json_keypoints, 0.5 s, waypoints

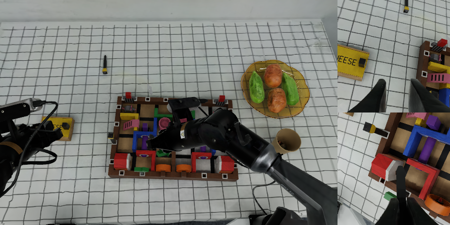R 214 2 223, 18 51 -84, 32 -84 -45, 7. L 238 271 285, 69 -8 -71, 11 -97 22, 18. Camera 0 -2 866, 42 -3 -91, -4 -100 2
{"right": {"points": [192.7, -59.7, 324.2, 209.8, 13.1, 229.4, 218.2, -9.2, 217.5]}, "left": {"points": [155.0, 281.2, 370.9, 240.4, 252.8, 289.3, 236.1, 289.7, 280.9]}}

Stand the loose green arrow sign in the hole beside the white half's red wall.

{"right": {"points": [147.3, -65.3, 282.1, 159.6, -26.9, 168.6, 175.4, -39.2, 168.0]}, "left": {"points": [125.7, 297.7, 321.9, 207.5, 281.7, 233.5, 206.2, 319.3, 233.5]}}
